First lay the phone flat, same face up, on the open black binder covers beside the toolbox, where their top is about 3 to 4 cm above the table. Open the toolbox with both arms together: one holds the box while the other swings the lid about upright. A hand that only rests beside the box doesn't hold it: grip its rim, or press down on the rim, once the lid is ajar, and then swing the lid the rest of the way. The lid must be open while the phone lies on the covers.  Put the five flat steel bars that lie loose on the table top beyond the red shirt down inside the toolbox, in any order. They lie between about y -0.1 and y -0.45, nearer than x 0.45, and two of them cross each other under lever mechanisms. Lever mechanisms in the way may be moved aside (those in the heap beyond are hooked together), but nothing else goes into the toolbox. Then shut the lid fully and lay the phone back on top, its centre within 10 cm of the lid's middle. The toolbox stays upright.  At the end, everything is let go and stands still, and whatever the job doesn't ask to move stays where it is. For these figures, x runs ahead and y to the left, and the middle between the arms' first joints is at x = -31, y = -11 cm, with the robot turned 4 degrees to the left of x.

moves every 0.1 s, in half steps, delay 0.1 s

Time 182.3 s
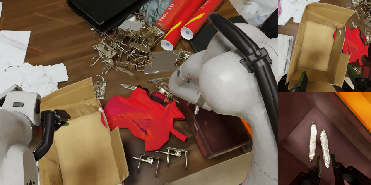C562 R566748373502600508595501469026e554592308 L441671308504595531574476563088e450583172

R456410512498478495500
R443414517499468497500
R431418521499466497500
R434422522499468497500
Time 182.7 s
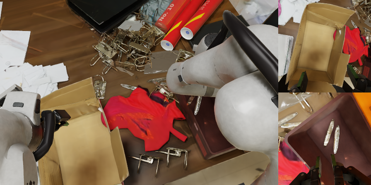C562 R554728376501600509599500489026e556581291 L441671308504595531574476563088e450583172

R437448521499470497500
R440468520499472497500
R459488515499478497500
R456498516499474497500
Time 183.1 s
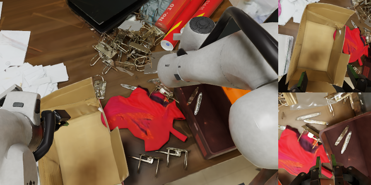C562 R541718380500600509599499512026e558578286 L441671308504595531574476563088e450583172

R451508519501466498500
R441524521501464498500
R441534523501464498500
R467522517501480498500
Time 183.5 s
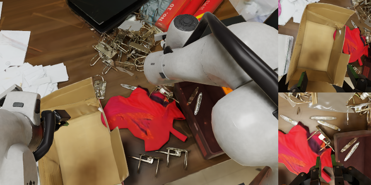C562 R530720383499600509593498537026e552581289 L441671308504595531574476563088e450583172

R469524517500480500500
R458528517500470500500
R461530516500478500500
R461534516501478498500
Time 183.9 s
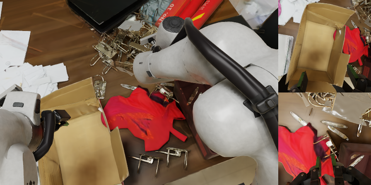C562 R521726386497600509584498554026e547585294 L441671308504595531574476563088e450583172

R456530518501470498500
R461526516500480500500
R463534517501478498500
R456532518501468498500
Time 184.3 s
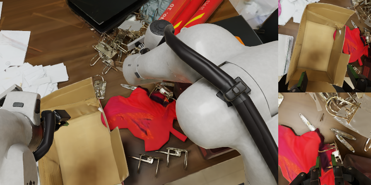C562 R513732389497600509573497568026e541591299 L441671308504595531574476563088e450583172

R461528516500478500500
R463532517499480497500e489530532
R457532519501470498500
R461528516500478500500
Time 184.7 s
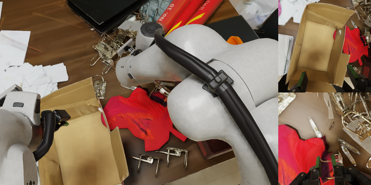C562 R504737392496600508558496582026e538596304 L441671308504595531574476563088e450583172

R465532516500480500500
R465524516501476498500
R459528515501476498500
R479520509499488497500
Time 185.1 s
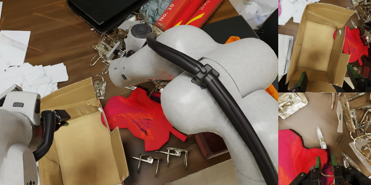C562 R496743395494600508542495590026e536602309 L441671308504595531574476563088e450583172

R492518508498494499500
R493518506498494499500
R490526504500494500500
R490524504501494498500
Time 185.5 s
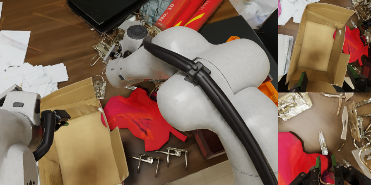C562 R493747396494600507537496593026e535606312 L441671308504595531574476563088e450583172

R494516504
R494514504501496498500
R494514504
R494516504500496500500
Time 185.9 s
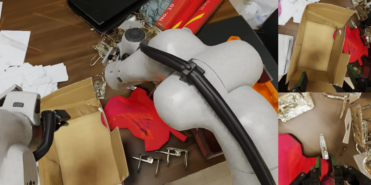C562 R491750396494600507534495594026e534608313 L441671308504595531574476563088e450583172

R496514505
R498508504
hold
hold
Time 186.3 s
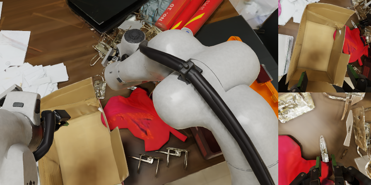C562 R491752397494600507532495594026e533610314 L441671308504595531574476563088e450583172

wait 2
R498516499501498498500
R496530500
R497536501
R498528504
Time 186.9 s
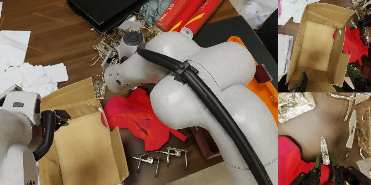C562 R490756397495600507531495595026e532612315 L441671308504595531574476563088e450583172

R499516502
R497514501
R497514501
R497514501
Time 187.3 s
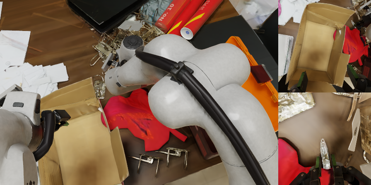C562 R490760397495600507531495595026e531615317 L441671308504595531574476563088e450583172

R499512502
R499510502
R499508502
R497506501
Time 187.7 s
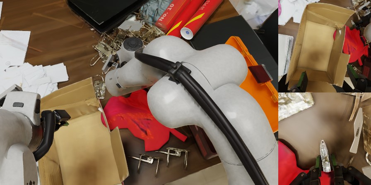C562 R490762397495600507531495595026e531617318 L441671308504595531574476563088e450583172

R498504499499498502473
R498502499499498502473
R500502500499500502476
R500502500500500500485
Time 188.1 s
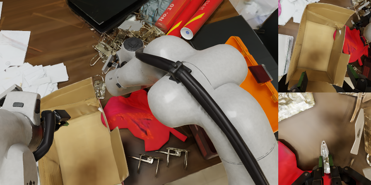C562 R490763397494600507531495595014e531618318 L441671308504595531574476563088e450583172

R500502500500500500485
R500502500500500500485
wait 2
R490498502
R482496506
R473496508
R469496511
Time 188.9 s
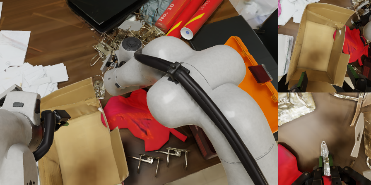C562 R487763398494600507531495595014e530618318 L441671308504595531574476563088e450583172

R476486510
R484476506
R529448488
R564428470498498499490
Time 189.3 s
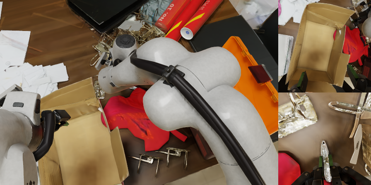C562 R483760399494600507531495595014e530618317 L441671308504595531574476563088e450583172

R586416455
R579418457499496502490
R572426458
R573424459500498500490
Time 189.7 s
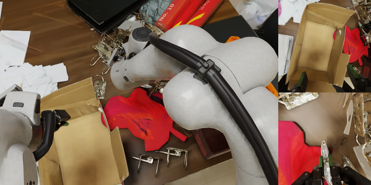C562 R499744392494600506529496596014e539601310 L441671308504595531574476563088e450583172

R577422461498496499490
R576422458
R578430459
R579436457500498500490
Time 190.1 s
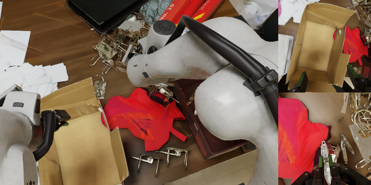C562 R515729384493600505527497596014e550587299 L441671308504595531574476563088e450583172

R572456458498496499490
R565470464
R556480469498498499490
R559488468500496500490
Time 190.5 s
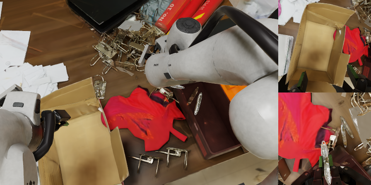C562 R529721377494600504526498597014e560579290 L441671308504595531574476563088e450583172

R564492466
R561498467500498500490
R559502468497496501490
R560506466
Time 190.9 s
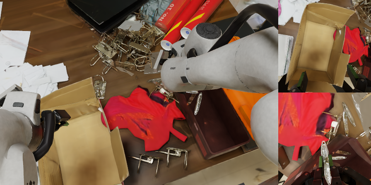C562 R541720371493600503523498597014e565577284 L441671308504595531574476563088e450583172

R561508467
R559508468500496500490
R557510467
R559512468
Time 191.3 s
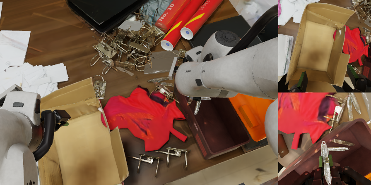C562 R554722365493600502521500598014e569575282 L441671308504595531574476563088e450583172

R552524470499496502490
R546534472
R544540477
R533550483
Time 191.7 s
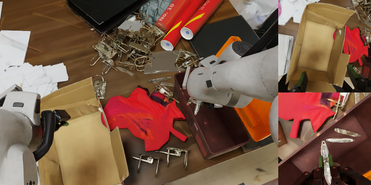C562 R565728359493600501519501598014e570576284 L441671308504595531574476563088e450583172

R519560486
R514564493
R507564499
R501560503
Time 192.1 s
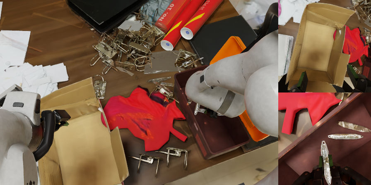C562 R570741356493600501519501598014e566581295 L441671308504595531574476563088e450583172

R497558501
R499536502
R497526503e519518527
R497524501e522516526
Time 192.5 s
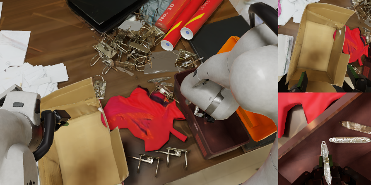C562 R570752356493600501519501598014e566588307 L441671308504595531574476563088e450583172

R503532499
R499526502
R494514504
R497512501
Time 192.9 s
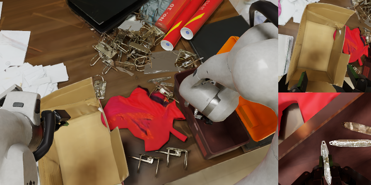C562 R570757356493600501519501598014e569592312 L441671308504595531574476563088e450583172

R502512501
R499512502
R499510502
R499510502
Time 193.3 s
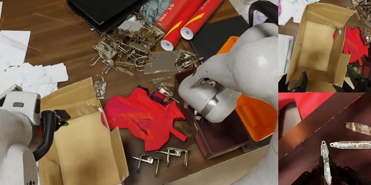C562 R570760356493600501519501598014e570594315 L441671308504595531574476563088e450583172

R499504502500498500514
R500500500500498500512
R500498500500500500512
R500498500500500500505
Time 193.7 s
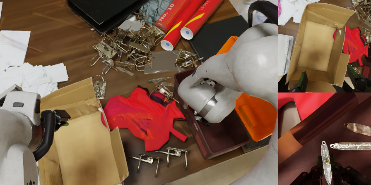C562 R570761356493600501519500598024e570595316 L441671308504595531574476563088e450583172

hold
hold
R489456511499498502500
R480416522501496503500
R456396534500494504495
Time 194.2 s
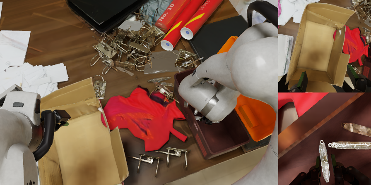C562 R569757358492600501518500598026e568593313 L441671308504595531574476563088e450583172

R452414538498492504495
R458430548497490503494
R456424553498490504500
R453420550498492504500
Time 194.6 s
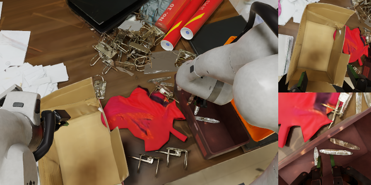C562 R559738368489599501511500599020e564583298 L441671308504595531574476563088e450583172

R450424548498492504500
R454448548498490504495
R457466545498492504495
R462480538497494501500
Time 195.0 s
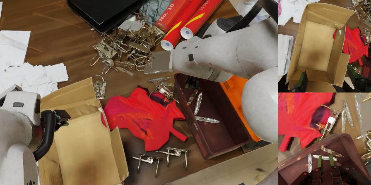C562 R549724379486599500504500600016e564580293 L441671308504595531574476563088e450583172

R458492543499490502495
R454502548498488504495
R457512547500490506500
R459520546500490506500
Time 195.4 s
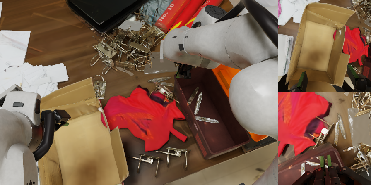C562 R540722388484599499497501600008e561583298 L441671308504595531574476563088e450583172

R460526544500490506500
R459528541498490506500
R457530545498490506492
R457530545500490506492
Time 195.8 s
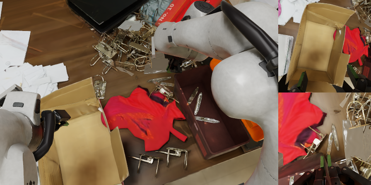C562 R531728397481598497489501599008e557590307 L441671308504595531574476563088e450583172

R461530542500490506494
R469546533498492504500
R477552525
R481554520501496503500
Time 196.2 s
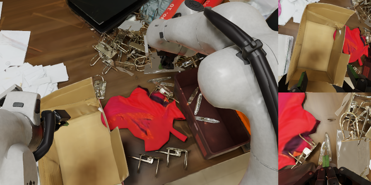C562 R524736405478598495483501598001e555598316 L441671308504595531574476563088e450583172

R488530514e506524522
R496522505
R499524502
R497532501
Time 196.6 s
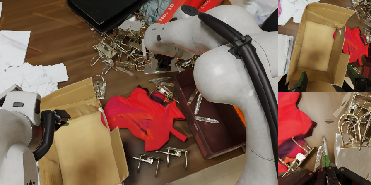C562 R522743407478597495481500598001e554604321 L441671308504595531574476563088e450583172

R495528502
R499516502
R499514502
R497516501
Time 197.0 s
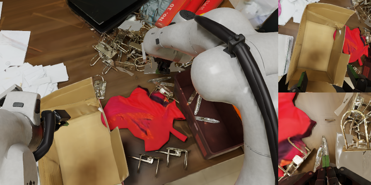C562 R522748407478597496481500598001e554607323 L441671308504595531574476563088e450583172

R497516501
R497514501
R497510503
R497506503
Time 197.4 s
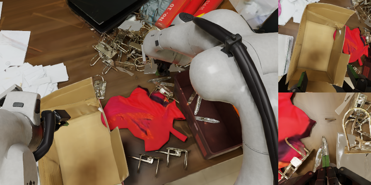C562 R522751407478597496481500598001e554609324 L441671308504595531574476563088e450583172

hold
hold
hold
R502492501497516501498
R504484502497532501498
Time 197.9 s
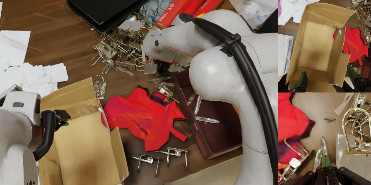C562 R522752407477597496484500599001e554609324 L441671308504595531574476563088e450583172

R507478499498538499498
R506478496499538497498
R505482498499536497514
R506482500499536497500
